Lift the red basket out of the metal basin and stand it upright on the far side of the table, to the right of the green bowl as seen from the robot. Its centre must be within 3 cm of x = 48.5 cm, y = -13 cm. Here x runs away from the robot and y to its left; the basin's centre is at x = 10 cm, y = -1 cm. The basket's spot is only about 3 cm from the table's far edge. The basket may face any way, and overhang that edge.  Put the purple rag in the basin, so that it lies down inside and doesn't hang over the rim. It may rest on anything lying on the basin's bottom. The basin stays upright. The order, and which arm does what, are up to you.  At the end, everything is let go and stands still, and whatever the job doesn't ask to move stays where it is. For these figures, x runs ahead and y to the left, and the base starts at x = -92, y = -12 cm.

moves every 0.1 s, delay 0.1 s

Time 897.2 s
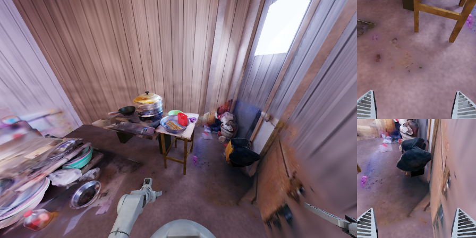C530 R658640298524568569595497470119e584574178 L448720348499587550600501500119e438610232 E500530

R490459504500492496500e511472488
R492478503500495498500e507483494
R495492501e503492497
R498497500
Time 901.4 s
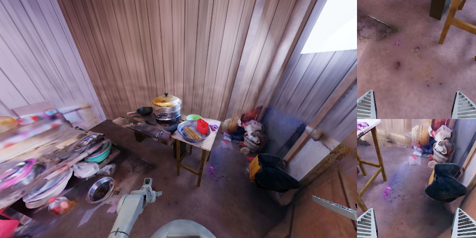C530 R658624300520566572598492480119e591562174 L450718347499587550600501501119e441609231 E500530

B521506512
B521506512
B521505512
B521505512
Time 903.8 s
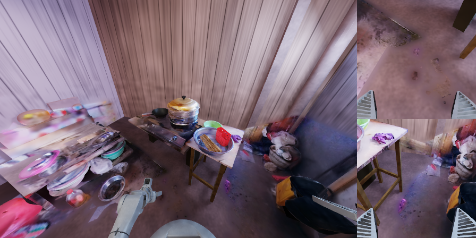C530 R654628299521566572597492478119e585567174 L447723350499587550600501499119e436614233 E500530

B521505513
B521505513
B521505512
B521504512
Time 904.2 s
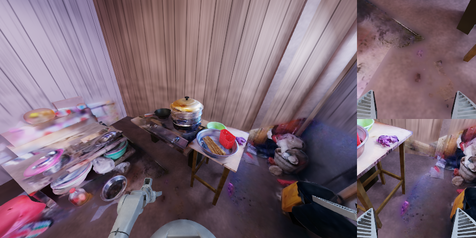C530 R656623297521566572598492479119e588562171 L448718345499587550600501500119e439608229 E500530

B521504512
B522504512
B522505513
B522505513
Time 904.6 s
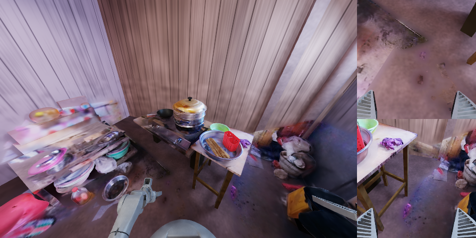C530 R656626296521566572597492479119e587564171 L449720346499587550600501499119e438611230 E500530

B522505513
B521505512
B521505512
B521505512
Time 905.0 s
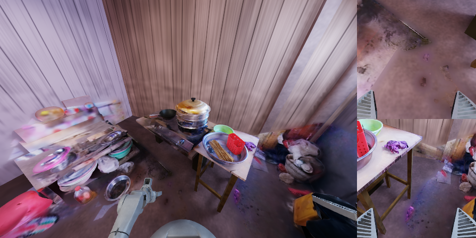C530 R656625298521566572597492479119e587564172 L448720347499587550600501500119e438610231 E500530

B521505512
B521505512
B521504512
B521504513
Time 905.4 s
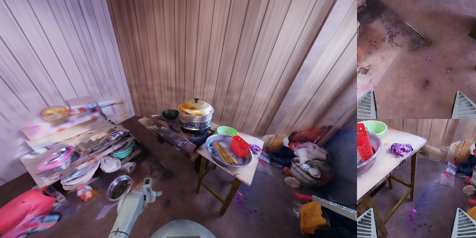C530 R657625298521566572598492479119e589563172 L449719346499587550600501500119e439610230 E500530

B522504512
B522505512
B522505512
B522505513
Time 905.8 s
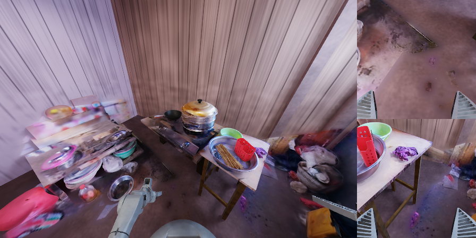C530 R652625300521566572597492479119e583563174 L444719348499587550600501500119e434610232 E500530

B521505513
B521505513
B521505512
B521504512
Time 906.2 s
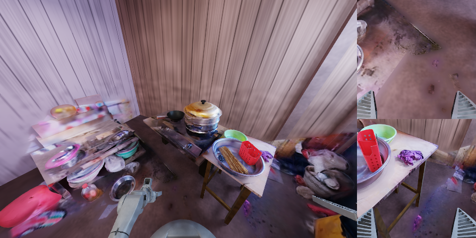C530 R658627300521566572597492479119e590565174 L450721348499587550600501500119e441612232 E500530

B521504512
B522504513
B522504513
B522505513
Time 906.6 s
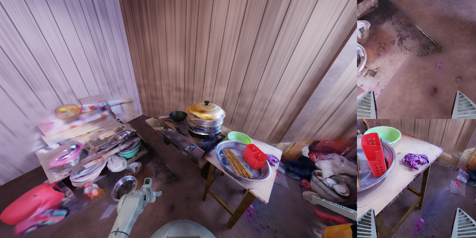C530 R656624298522566572597492478119e587563173 L449719349499587550600501499119e438609232 E500530

B522505512
B521505512
B521505512
B521504512
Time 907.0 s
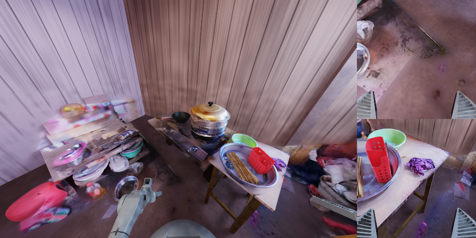C529 R656623299521566572597492479119e587562173 L448718349499587550600501499119e438608233 E500530

B521504513
B522504513
B522505513
B522505512
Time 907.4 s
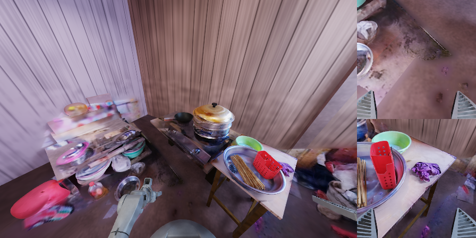C530 R656626294522566572597492478119e586564169 L449720345500587550600501499119e438611229 E500530

B522505512
B521505512
B521504512
B521504512
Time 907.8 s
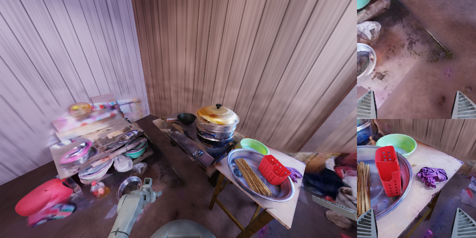C530 R655624297521566572597492479119e587563172 L448719347499587550600501500119e438609230 E500530

B521504513
B521504513
B522504513
B522504512
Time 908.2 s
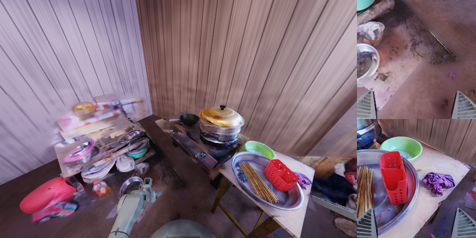C530 R659624299520566572598492480119e591562173 L451718346499587550600501501119e442609230 E500530

B522505512
B522505512
B521505512
B521504512
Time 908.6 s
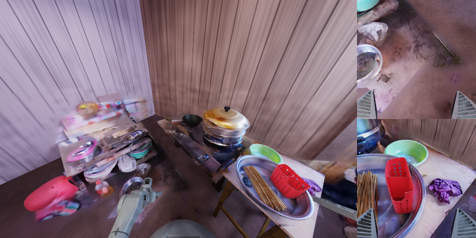C530 R659624294521566572597492479119e591562168 L451718343499587550600501500119e442609226 E500530

B521504512
B521504512
B522504513
B522504513
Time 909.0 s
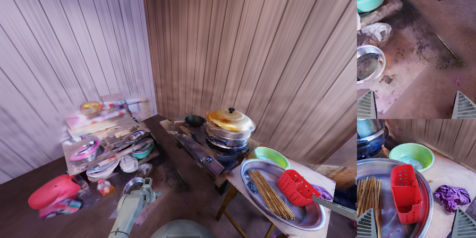C529 R658621302520566572598492480119e590559175 L450715349499587550600501500119e441606233 E500530

B522504513
B522505512
B521505512
B521505512
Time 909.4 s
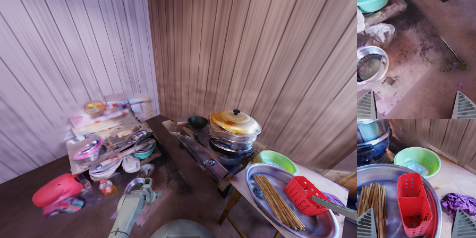C530 R656625295521566572597492478119e587564170 L449720346499587550600501499119e438611229 E500530

B516503509
B512502505
B507501503
hold
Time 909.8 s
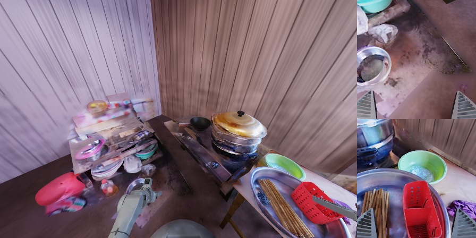C529 R660622299522566572597492478119e590560173 L453716350500587550600501499119e441607234 E500530

hold
hold
hold
R498502505500499500460
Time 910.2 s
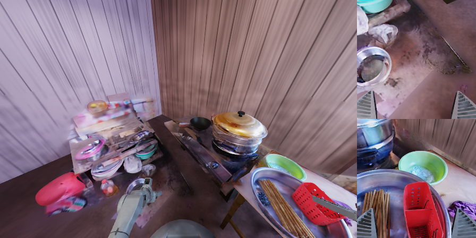C529 R660622298522566572597492478119e590560173 L453716350500587550600501499119e441607234 E500530

R497505510500499500460
R497507513500500500460
R497507513500500500466
R498504509500500500477
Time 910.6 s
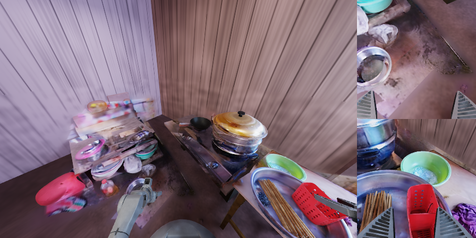C529 R658624302521566572597492479054e592562175 L453716350500587550600501499119e441607234 E500530

R499505508
R497507510
R497507513
R497507513
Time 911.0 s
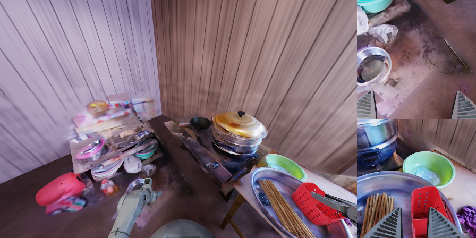C529 R657626306521566572597492479040e593564177 L453716350500587550600501499119e441607234 E500530

R498504509
R501507506
R503512506
R505512507
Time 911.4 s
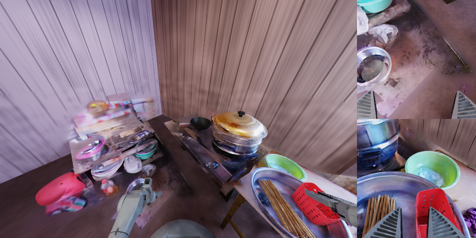C529 R656629309520567572598493479040e595567179 L453716350500587550600501499119e441607234 E500530

R504506506
R504506507
R505509509
R505507508
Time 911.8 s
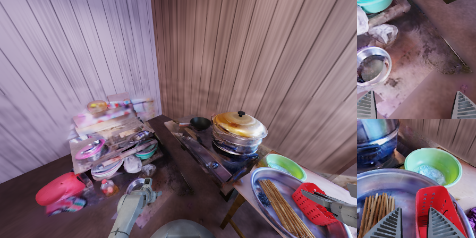C529 R656634311520567571598493479040e595569181 L453716350500587550600501499119e441607234 E500530

R504506508
R504507509
R504503507500500499460
R503499504500500499460
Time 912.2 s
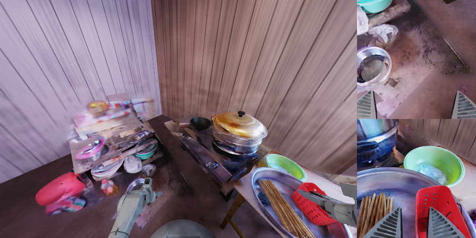C529 R657637314520567571598493479029e597571183 L453716350500587550600501499119e441607234 E500530

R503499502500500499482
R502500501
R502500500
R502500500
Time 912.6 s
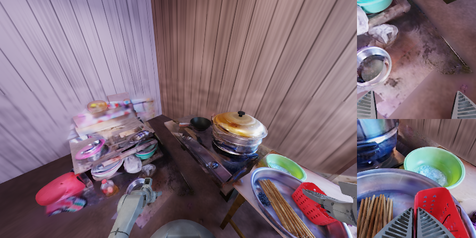C529 R657636314520567571598492479004e597571184 L453716350500587550600501499119e441607234 E500530

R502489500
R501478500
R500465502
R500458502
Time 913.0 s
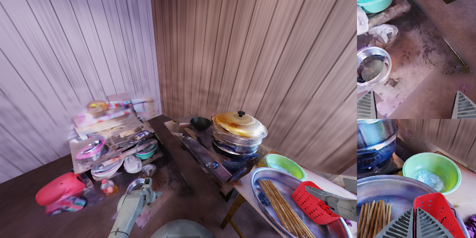C529 R659629315521566572597492479001e599570184 L453716350500587550600501499119e441607234 E500530

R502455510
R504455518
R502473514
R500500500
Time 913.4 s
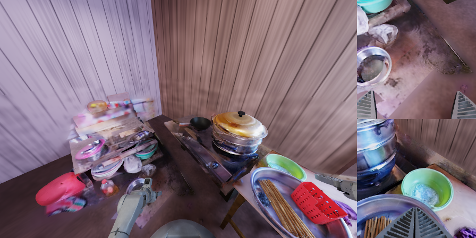C529 R660612319521567572597492479000e608568189 L453716350500587550600501499119e441607234 E500530

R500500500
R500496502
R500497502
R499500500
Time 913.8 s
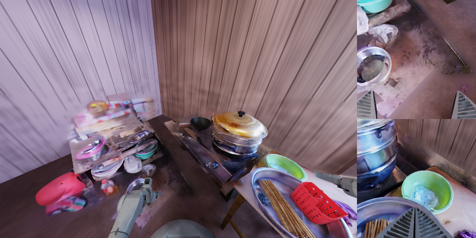C529 R661611320521567572597491479000e609568190 L453716350500587550600501499119e441607234 E500530

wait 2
R500503494500500500540
R500505489500500500540
R499507486500499500540
R499508485500499500540
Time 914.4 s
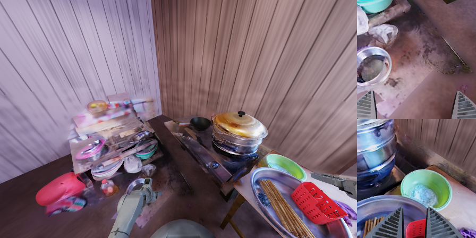C529 R661612317521566572597491479040e607568188 L453716350500587550600501499119e441607234 E500530

R499508485500499500540
R498508485500499500540
R498508486500499500540
R499508486500499501526
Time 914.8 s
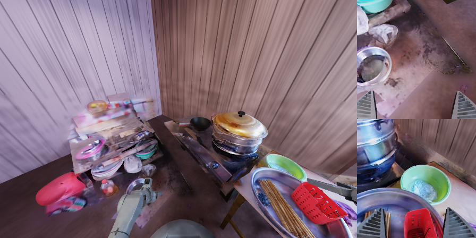C529 R661614312521566572598491480100e602566183 L453716350500587550600501499119e441607234 E500530

R499507486499499501510
R500508484
R500508485
R499508485
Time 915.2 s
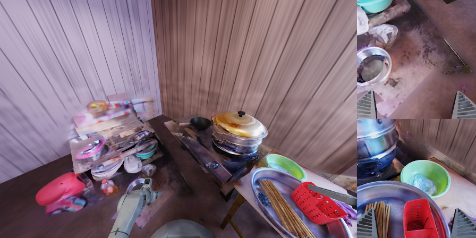C529 R661617307520566572598492481117e598564179 L453716350500587550600501499119e441607234 E500530

R499507486500499500500
R499507486
R500505490
R500505491
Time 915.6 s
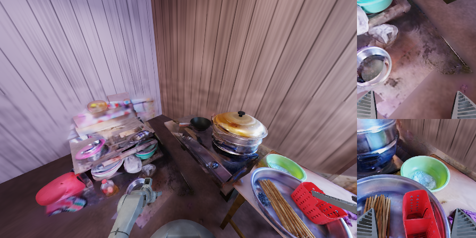C529 R661619302519566572598492482117e594562176 L453716350500587550600501499119e441607234 E500530

R499505490
R499505490
R500505491500499500500
R500505492
